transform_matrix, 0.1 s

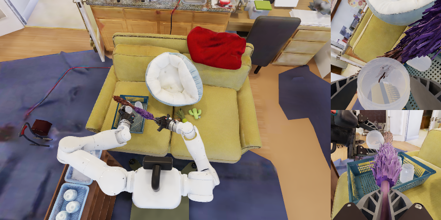R 474 72 205, 42 83 -37, 89 -45 0, 5. L 547 286 218, 92 7 -39, -29 -57 -77, 64. Camera -109 -45 1403, 49 3 -87, 6 -100 0
right matrix: 0.167 0.892 0.420 0.474 0.331 -0.452 0.828 0.072 0.929 0.001 -0.371 0.205; gripper: 0.005
left matrix: 0.281 -0.286 0.916 0.547 -0.817 -0.572 0.072 0.286 0.503 -0.769 -0.395 0.218; gripper: 0.064

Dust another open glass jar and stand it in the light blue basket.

right matrix: 0.164 0.891 0.424 0.504 0.331 -0.454 0.827 0.125 0.929 0.005 -0.369 0.207; gripper: 0.000
left matrix: 0.281 -0.285 0.916 0.547 -0.817 -0.572 0.073 0.286 0.503 -0.769 -0.394 0.218; gripper: 0.023
